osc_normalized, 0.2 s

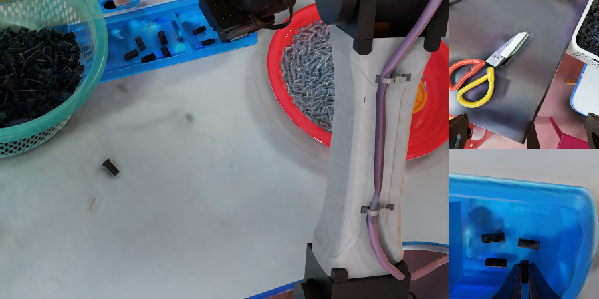R 342 -486 -3, 18 -6 -98, -31 -95 1, 5. L 270 271 312, 47 0 -88, 1 -100 1, 90. Camera -16 97 765, 27 -49 -83, -74 -66 15

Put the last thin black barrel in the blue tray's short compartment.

[-0.004, 0.007, -0.007, 0.006, 0.006, 0.000, 0.94, 0.000, 0.000, 0.000, 0.000, 0.000, 0.000, -1.00]
